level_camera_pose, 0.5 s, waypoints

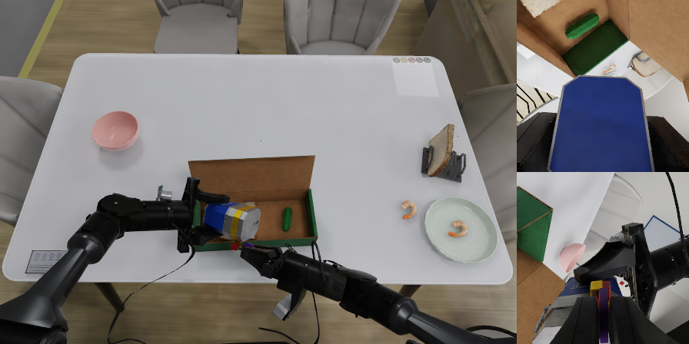R -12 700 212, -87 27 40, -43 -82 -38, 4. L -76 710 295, 83 51 23, 17 -62 77, 53. Camera 896, 1 87 49, 100 -1 0
R497675303413527540457418462004 L481677324583551523517438577053

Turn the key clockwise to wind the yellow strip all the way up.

R495671302412527538492411544000 L481678324582552523517438577043
